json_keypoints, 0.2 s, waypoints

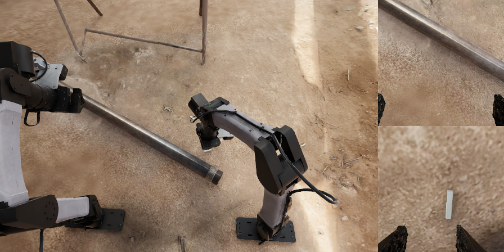R 295 -82 57, 5 2 -100, -95 -32 -5, 45. L 275 350 312, 50 3 -87, 4 -100 -1, 94. Camera -83 -30 822, 51 2 -86, 6 -100 1
{"right": {"points": [289.9, -84.4, 176.6, 326.1, -71.5, 58.4, 264.8, -92.1, 55.1]}, "left": {"points": [215.1, 346.9, 415.6, 277.0, 293.2, 311.1, 272.5, 407.1, 312.0]}}

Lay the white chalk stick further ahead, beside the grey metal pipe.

{"right": {"points": [284.2, -83.7, 168.8, 315.1, -73.8, 48.9, 254.0, -93.9, 48.8]}}
